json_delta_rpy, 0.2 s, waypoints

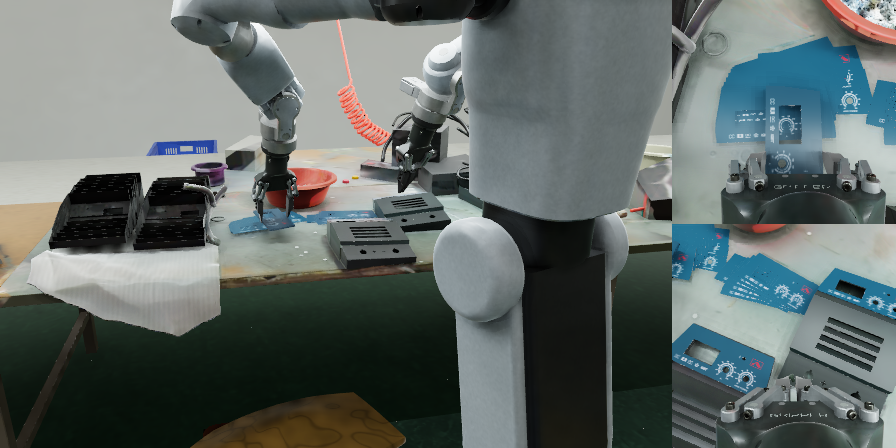R 487 -114 108, 38 6 -92, 13 -99 -1, 7. L 634 142 40, 28 -4 -96, -13 -99 0, 61. Camera -522 625 449, 82 -46 -32, -49 -87 0

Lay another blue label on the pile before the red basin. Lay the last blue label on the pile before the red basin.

{"right": {"position": {"x": 29.0, "y": 6.7, "z": -0.1}, "rotation": {"roll": 0.3, "pitch": -2.1, "yaw": 0.4}, "grip": 0.00}, "left": {"position": {"x": 27.3, "y": -1.1, "z": -0.3}, "rotation": {"roll": 0.6, "pitch": -0.1, "yaw": 0.1}, "grip": 0.54}}
